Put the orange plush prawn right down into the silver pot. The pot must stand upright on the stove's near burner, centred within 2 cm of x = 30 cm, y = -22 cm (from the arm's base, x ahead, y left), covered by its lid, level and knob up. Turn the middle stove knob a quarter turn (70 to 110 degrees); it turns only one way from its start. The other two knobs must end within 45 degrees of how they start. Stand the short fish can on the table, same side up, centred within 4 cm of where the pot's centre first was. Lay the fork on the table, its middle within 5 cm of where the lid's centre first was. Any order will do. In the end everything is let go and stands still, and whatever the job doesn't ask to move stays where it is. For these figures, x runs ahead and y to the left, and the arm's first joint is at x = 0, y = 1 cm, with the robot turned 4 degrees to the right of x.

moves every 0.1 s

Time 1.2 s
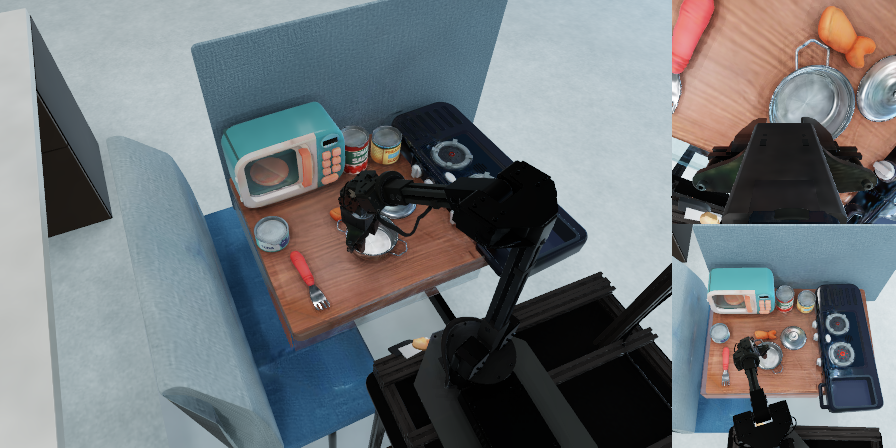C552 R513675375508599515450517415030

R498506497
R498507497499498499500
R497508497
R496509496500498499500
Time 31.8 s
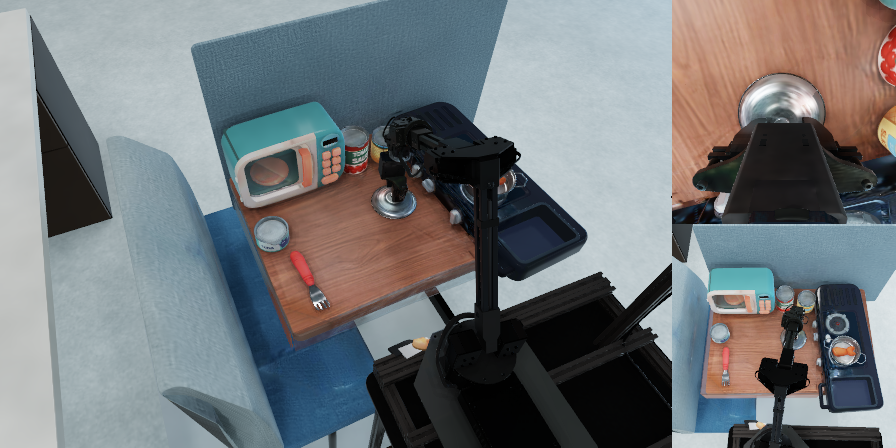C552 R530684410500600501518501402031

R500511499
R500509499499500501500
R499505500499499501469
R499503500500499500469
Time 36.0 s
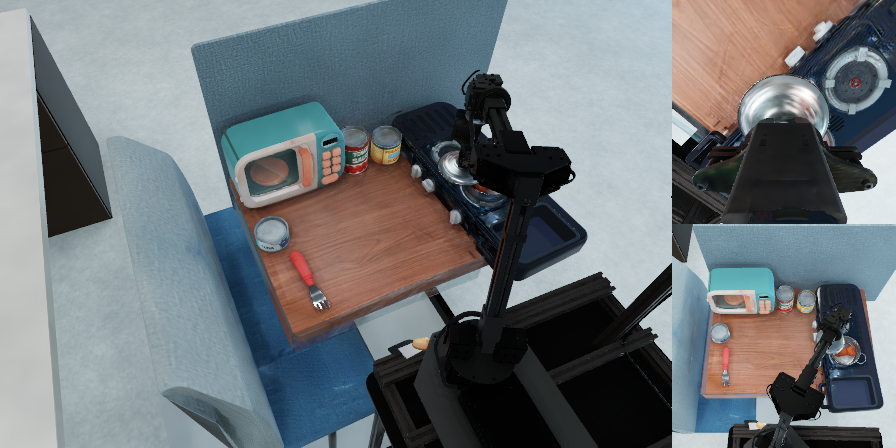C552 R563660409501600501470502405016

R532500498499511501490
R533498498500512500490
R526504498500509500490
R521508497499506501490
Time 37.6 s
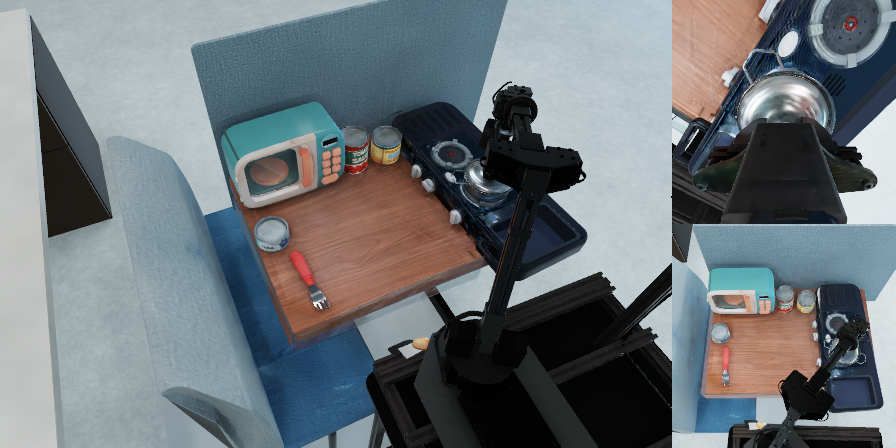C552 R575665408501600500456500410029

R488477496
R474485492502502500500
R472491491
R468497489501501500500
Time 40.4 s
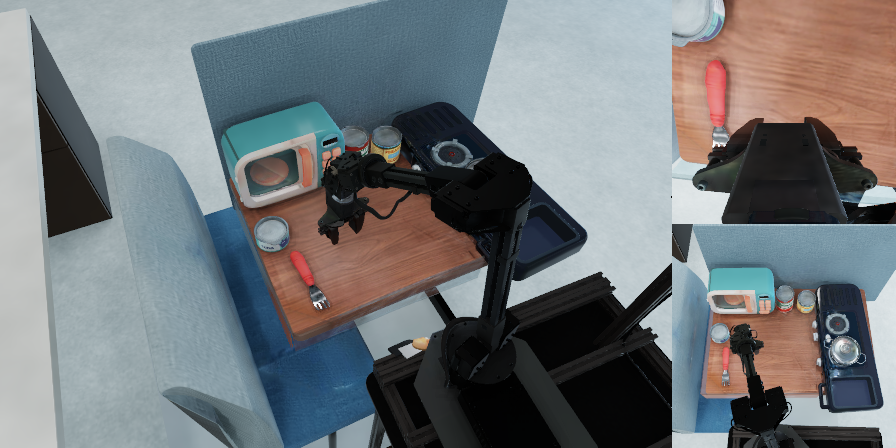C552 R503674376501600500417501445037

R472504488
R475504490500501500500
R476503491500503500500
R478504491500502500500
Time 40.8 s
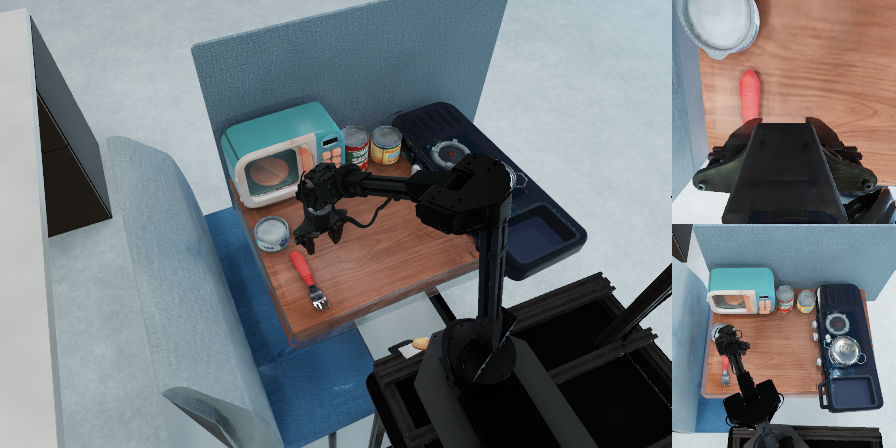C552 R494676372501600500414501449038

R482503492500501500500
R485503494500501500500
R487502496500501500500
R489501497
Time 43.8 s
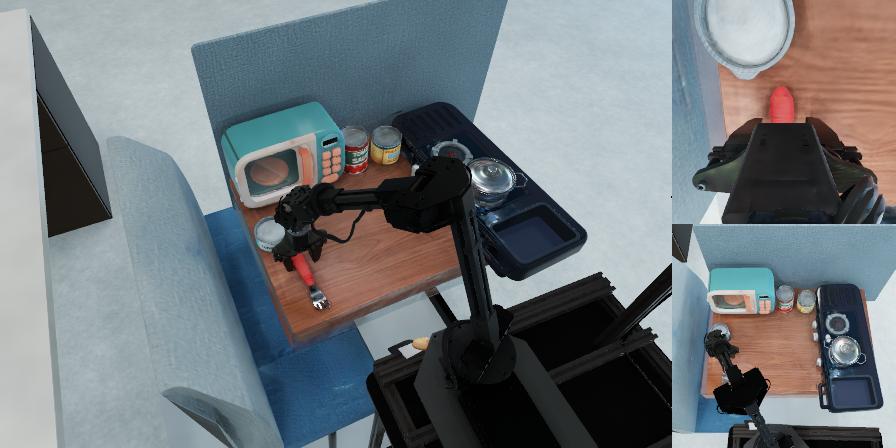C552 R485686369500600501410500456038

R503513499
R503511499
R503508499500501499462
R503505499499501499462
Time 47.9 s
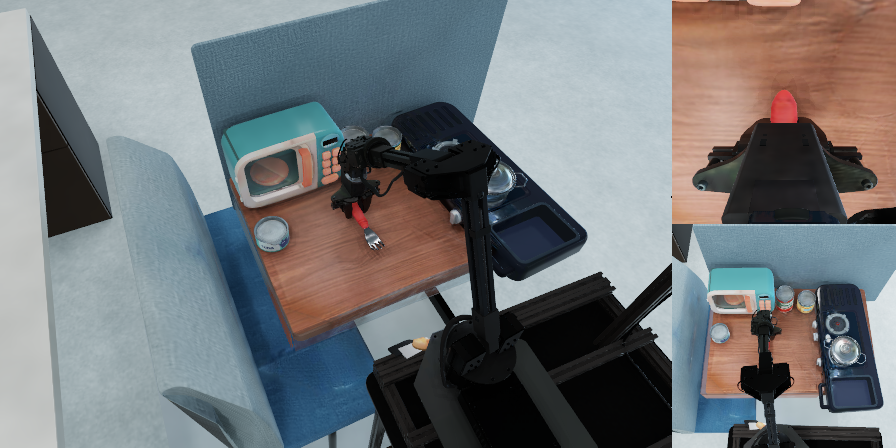C552 R511684399500600502410501456022

R522503518
R523503521
R525503524
R526504523498502501490
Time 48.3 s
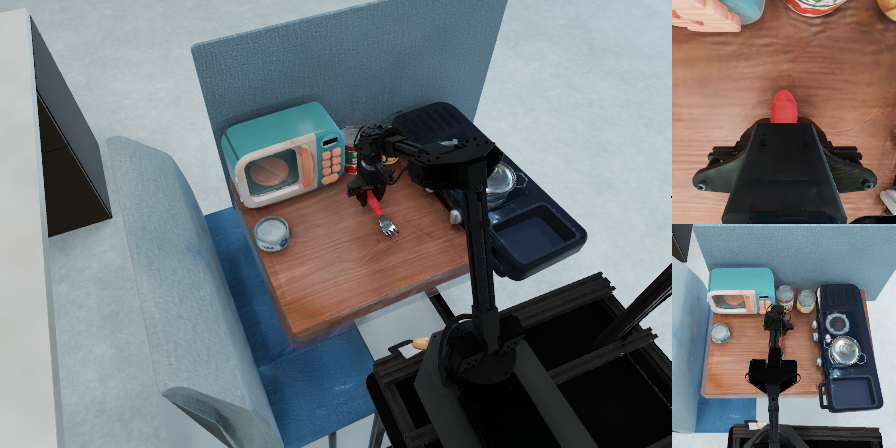C552 R519684407501600502410501456022

R523504520
R521504519
R519505516
R517506514
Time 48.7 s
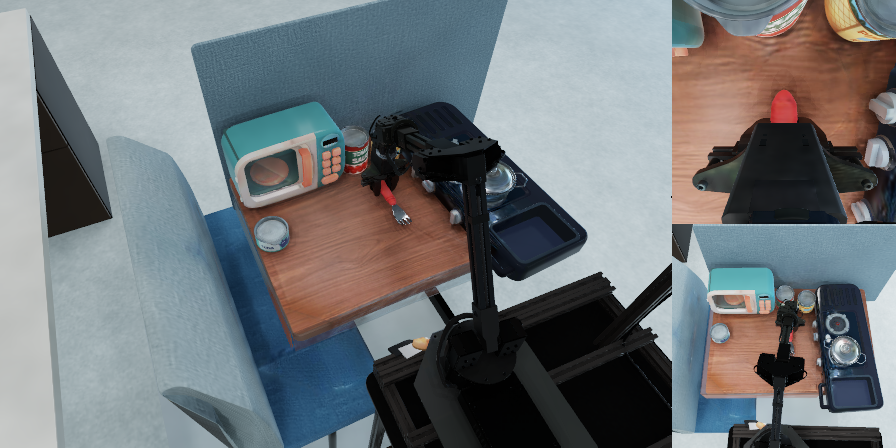C552 R526685415501600501410501457022

R512507510
R508509507500500501490
R505512501
R503512498498500501490
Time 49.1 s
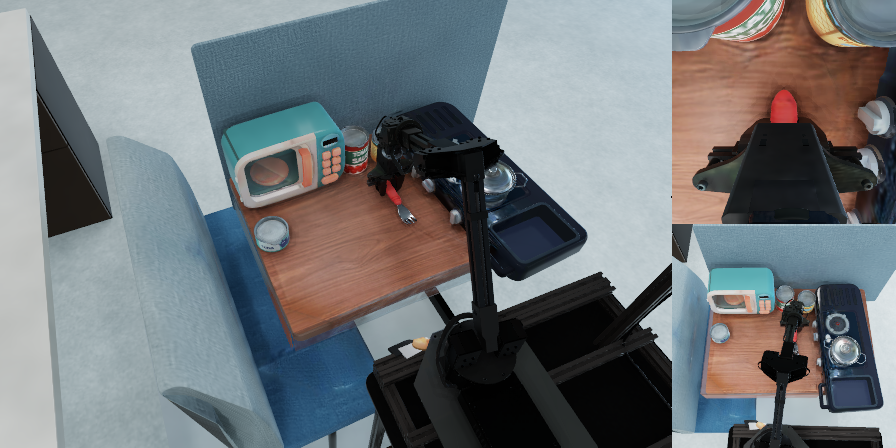C552 R528688417501600500410501457022

R502507498499500500514
R502504498499500500512
R501504498499500500510
R501502499
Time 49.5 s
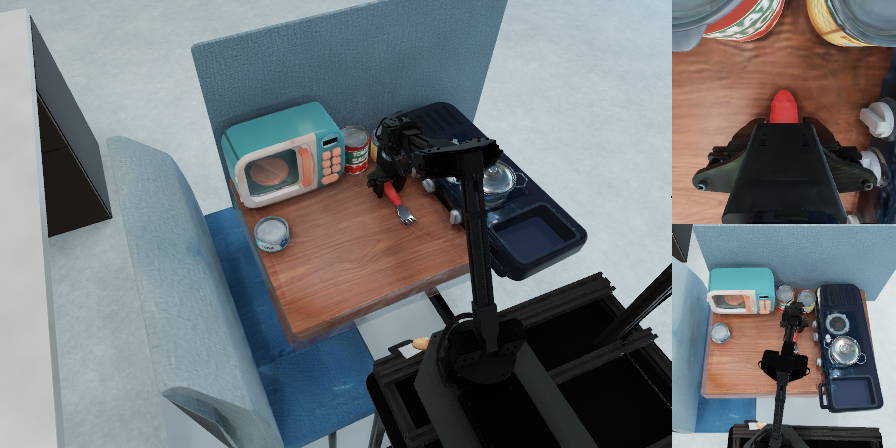C552 R528689417500600500410500457033

R501488502501500501500
R500475504502500501500
R488471495501499500500
R475469488501497501500
R467478483
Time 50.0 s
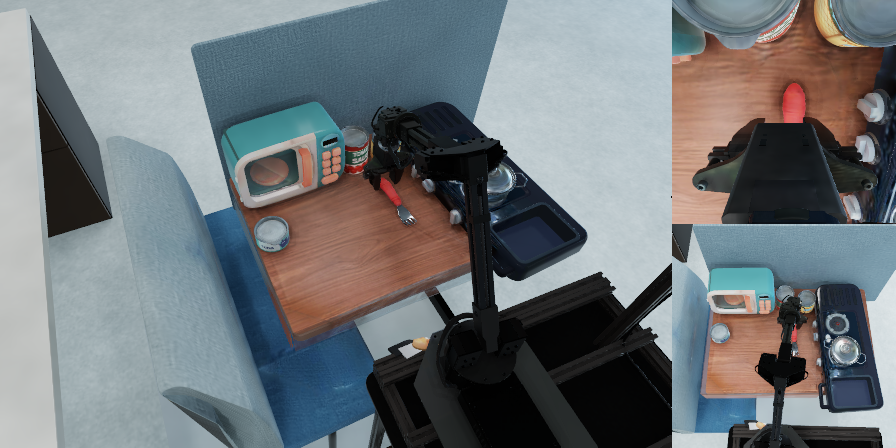C552 R524681415500600501410500457033

R462487480
R463492478
R476495485
R476496485500499500500
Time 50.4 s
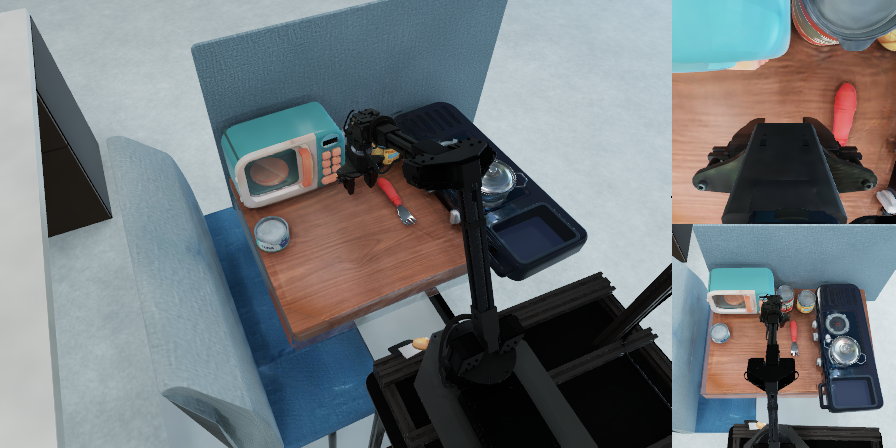C552 R512678409499600501410500456033

R472497482
R466497479
R475497484
R475500484499498499495
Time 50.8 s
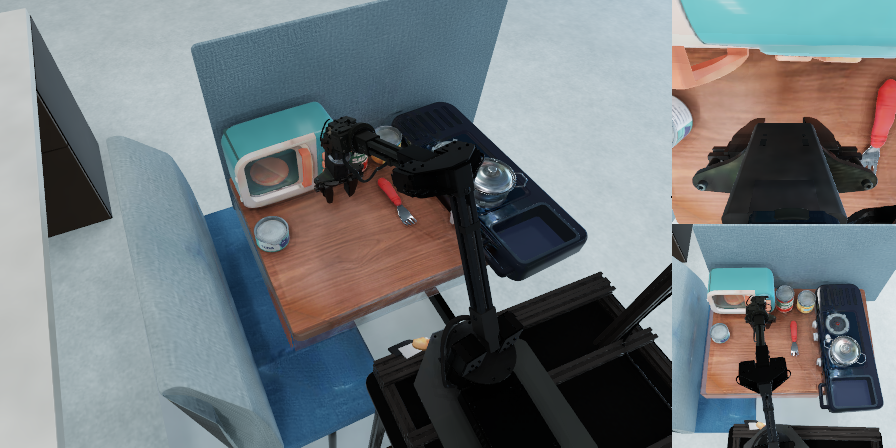C552 R502678403499600501410500456032

R471501483499500499495
R467503480
R475501485
R475501484
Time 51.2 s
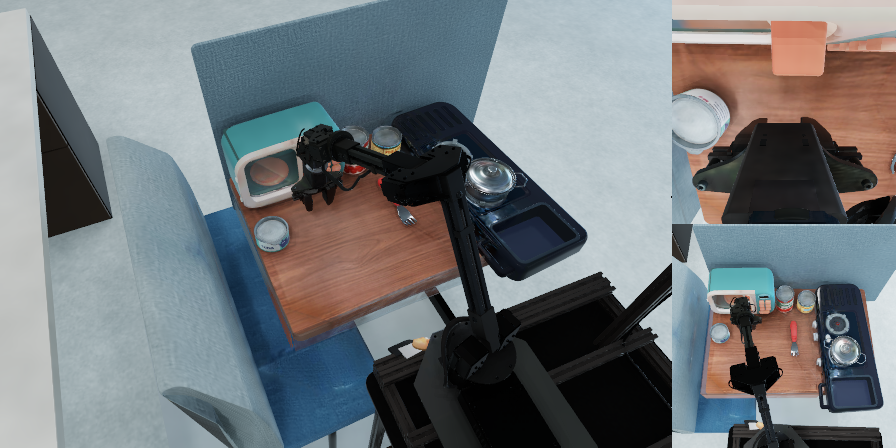C552 R491677398499600501410499456029

R471500483
R470501482
R467501480
R466501479
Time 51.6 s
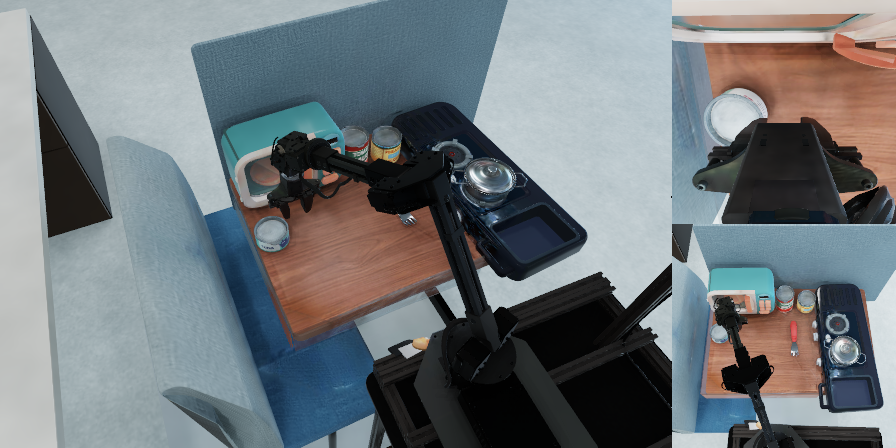C552 R480677392498600501409499457029

R475502483
R478502485499499499495
R479502486498500499495
R481501488
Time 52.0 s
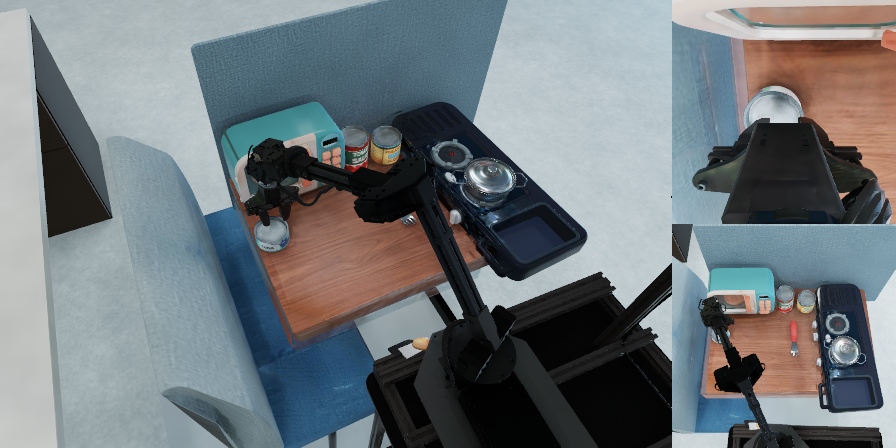C552 R471677387498600501410499457025

R484503488
R487503490
R489502492
R492502493
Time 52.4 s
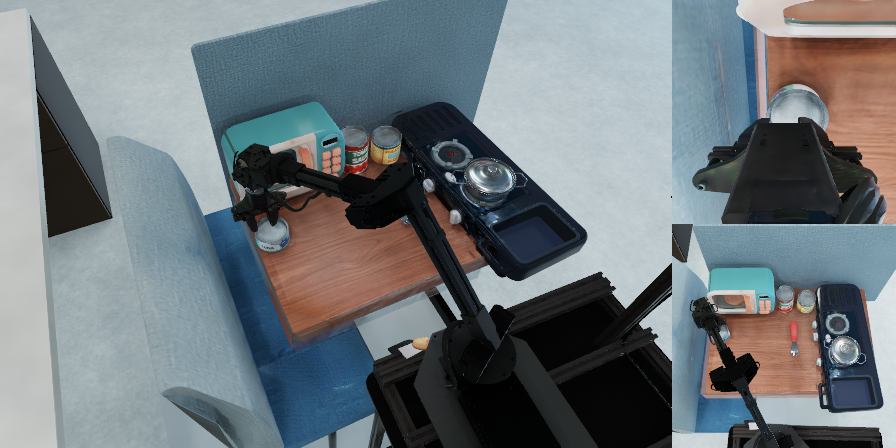C552 R466677384498600500410499457024

R495502494
R495502495
R494503495
R494504495
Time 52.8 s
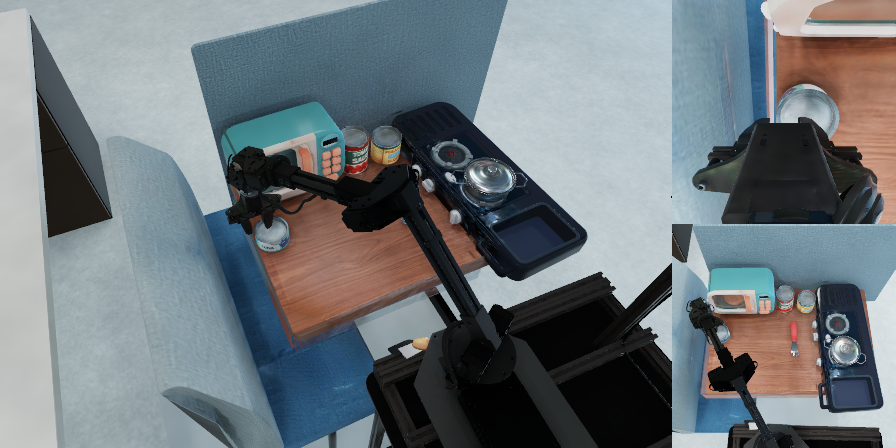C552 R464678383498600500410499457024

R495504494
R497503496
R499501497
R500501498
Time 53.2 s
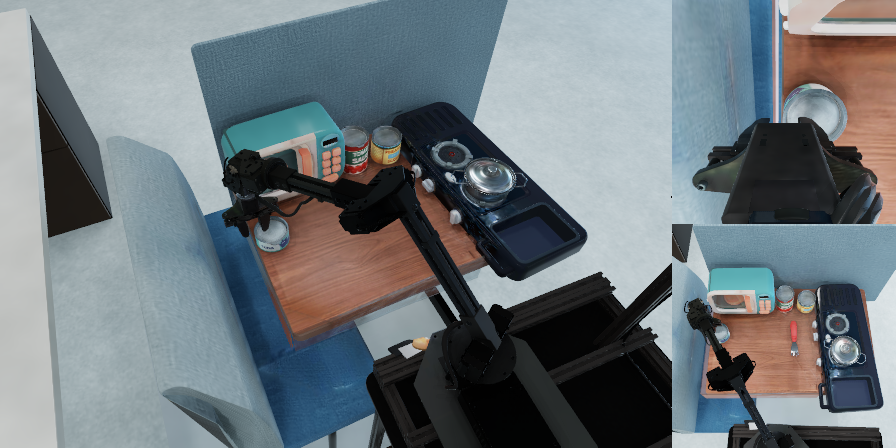C552 R463678382498600500410499456024

R501501499
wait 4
R500501498
hold
R499503500501501499500
R499506501
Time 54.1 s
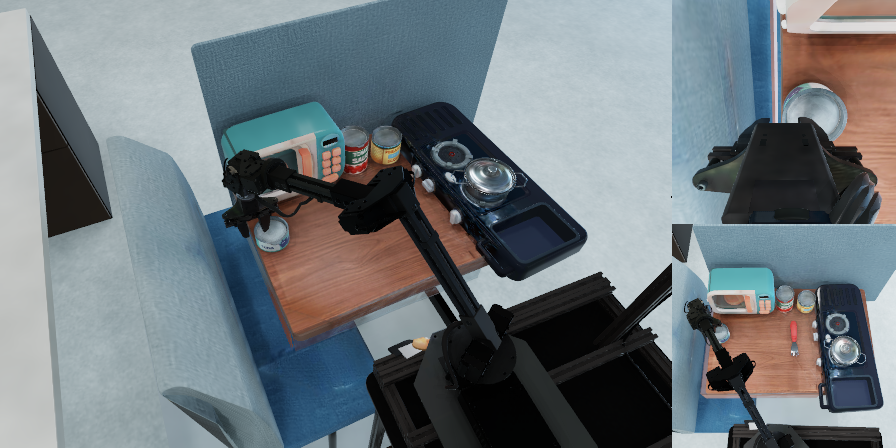C552 R463679382499600500410499457024

R500511500
R501514500
R501513500
R501511499
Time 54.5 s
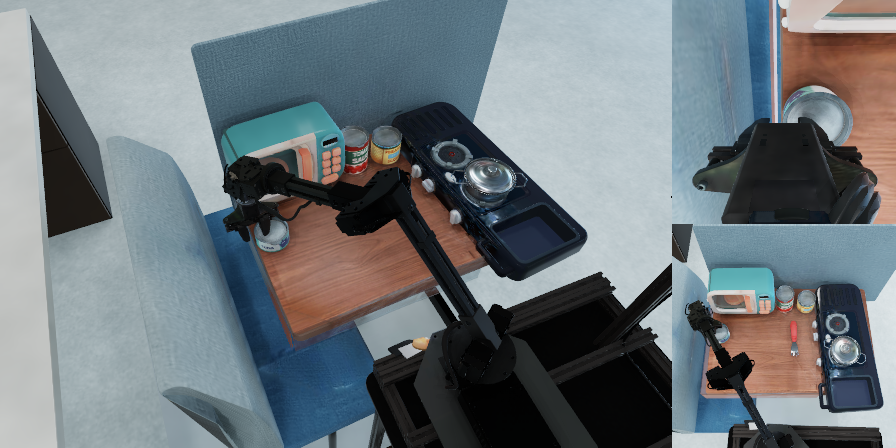C552 R463682382500600500410500457024

R501507500500500499476
R501504500500500500476
R500503500500500500489
R500502500500500500495
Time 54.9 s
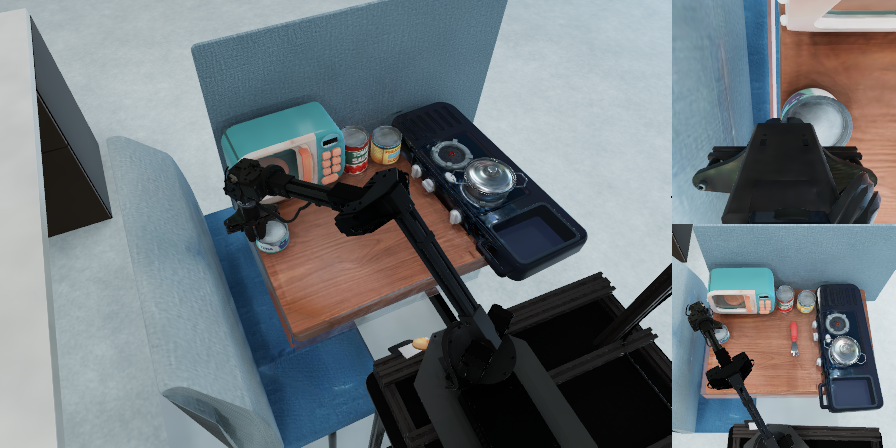C552 R463683382500600500409500457005

R500502500500500500495
R500502500
R499491501501500501496
R497481502502500502496
R498477501
R498477500
R498477501
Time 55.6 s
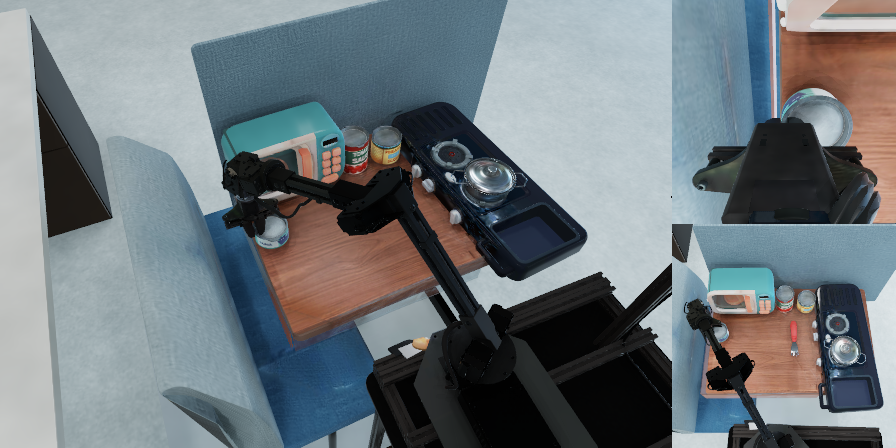C552 R463678382500600500409500458005

R498482501
R499488500
R499492500
R499494500
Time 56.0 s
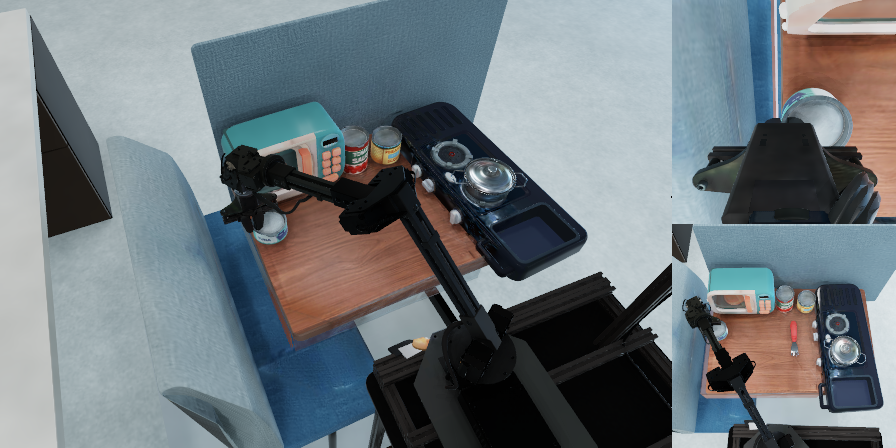C552 R463676382500600500409500458005

R499495500
R499495500
R499495500
R500496501
R500497500
R500498500
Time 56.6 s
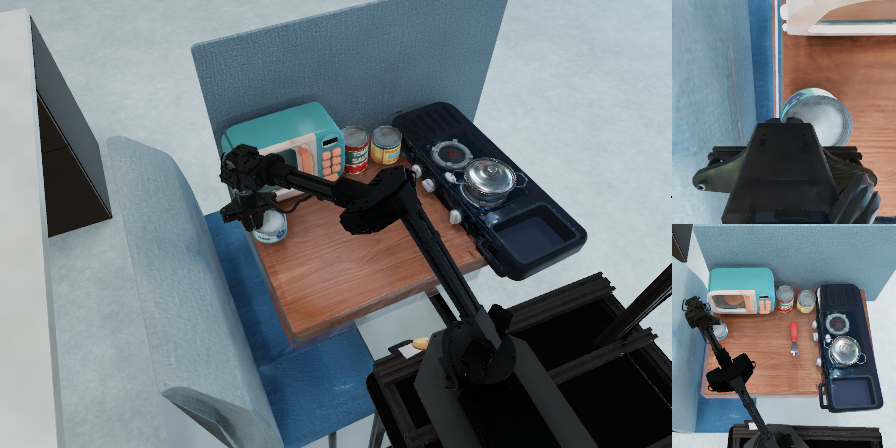C552 R463675382499600501409500458005

hold
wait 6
R513501501
R526501503499501501496
R534501503
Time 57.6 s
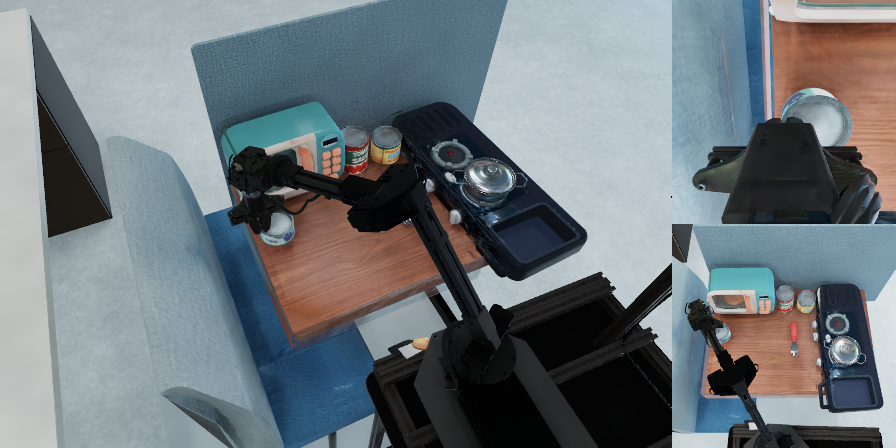C552 R468675381500600500410500457005

R539501504
R531500503
R530500502
R534501501
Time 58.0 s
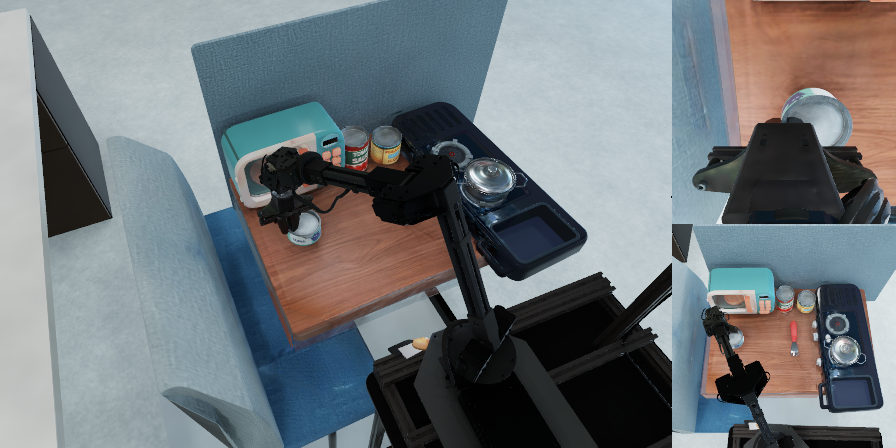C552 R481676381500600500410500457005

R530502501
R531500502
R535502500
R525501501
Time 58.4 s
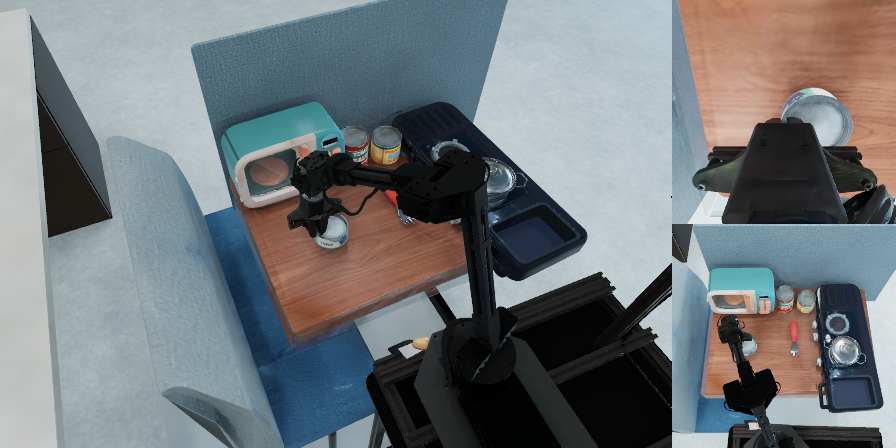C552 R493677381500600500409500458005

R524501502
R528503500
R532504500
R530503502
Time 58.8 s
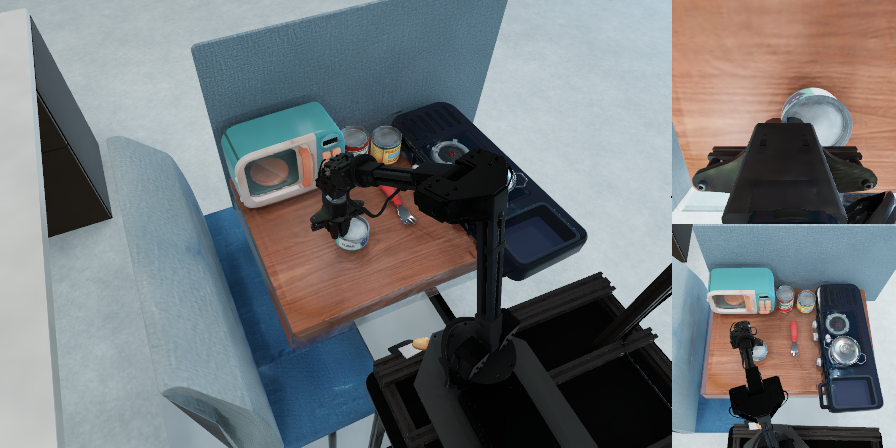C552 R503678380500600500410500457005

R526504501
R524505501
R518510500499501500496
R515515499498501499496
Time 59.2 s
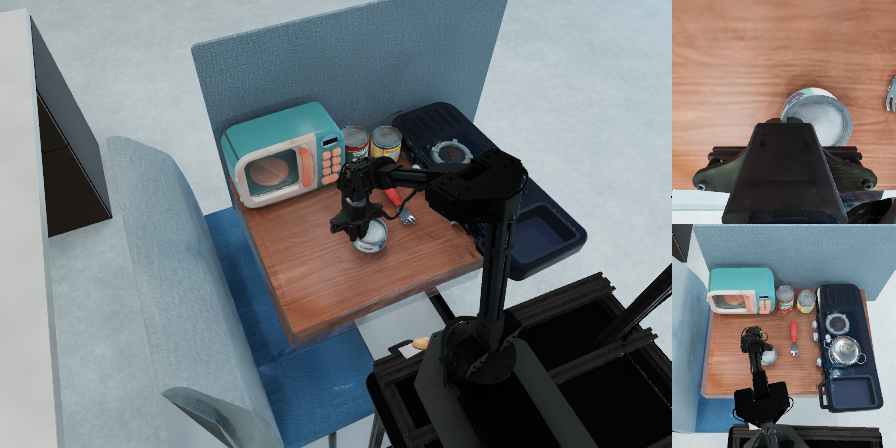C552 R511680380500600500409500458005

R508515499
R504513500
R502509500499500500518
R502507499499500500518
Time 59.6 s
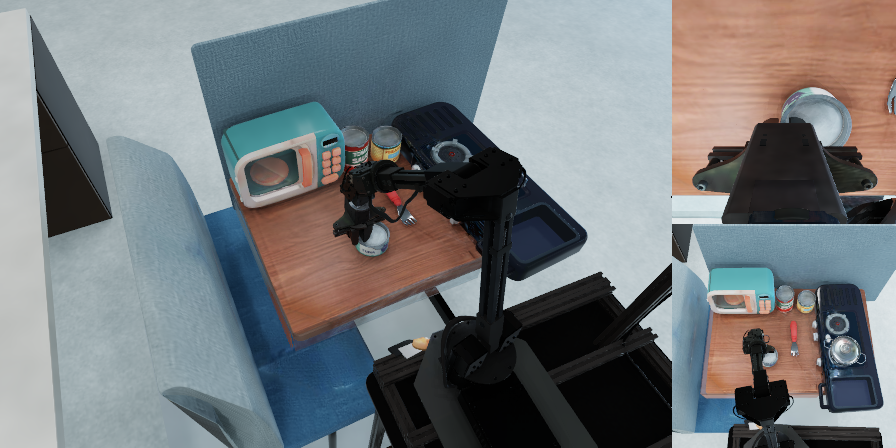C552 R511683381500600501409500458014

R502505500499500500513
R502504500
R501492502500500501500
R500480503502500501500
R502472501501500501508
